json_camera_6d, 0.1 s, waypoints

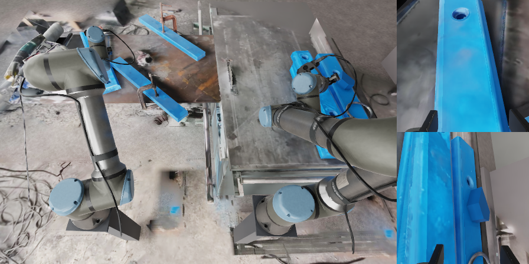R 573 -213 980, 68 -16 72, 63 -38 -68, 63. L -584 -446 1288, -36 -1 93, 90 -27 34, 79. Camera 955, 2 -52 -85
{"right": {"position": [0.573, -0.213, 0.980], "rotation": [-0.377, -0.913, 0.156, 0.629, -0.375, -0.681], "gripper": 0.063}, "left": {"position": [-0.584, -0.446, 1.288], "rotation": [-0.246, -0.964, -0.104, 0.901, -0.267, 0.341], "gripper": 0.079}}

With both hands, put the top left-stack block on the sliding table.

{"right": {"position": [0.544, -0.225, 0.985], "rotation": [-0.397, -0.885, 0.245, 0.524, -0.438, -0.731], "gripper": 0.063}, "left": {"position": [-0.587, -0.479, 1.309], "rotation": [-0.168, -0.976, -0.141, 0.874, -0.214, 0.436], "gripper": 0.080}}
